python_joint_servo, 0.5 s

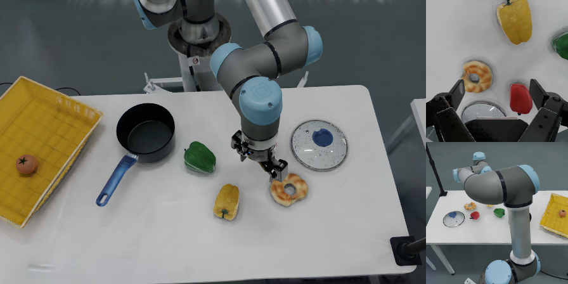R joints 144 -112 -89 -65 93 67, 476 449 163, 0 9 -100, -23 -97 -9, 88. Camera 827 523 1000, -39 -22 -89, -48 88 -1
arm.servo_j([2.512, -1.953, -1.553, -1.133, 1.625, 1.170])
arm.gripper.move(0.088)

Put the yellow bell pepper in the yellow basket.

arm.servo_j([2.466, -2.022, -1.536, -1.112, 1.604, 0.936])
